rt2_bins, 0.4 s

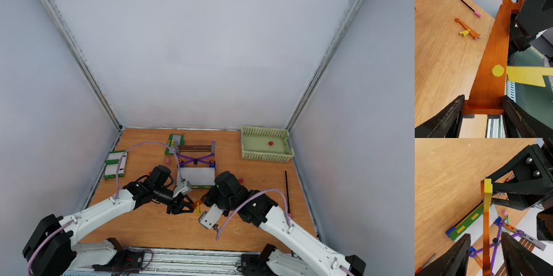R 182 -54 226, 26 60 -76, 29 70 65, 34. L 174 11 172, -17 -85 -49, -84 -14 53, 41. Camera -51 -64 895, 63 2 -77, 3 -100 0

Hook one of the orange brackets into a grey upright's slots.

0 131 135 121 129 127 128 161 128 128 128 128 128 128 255
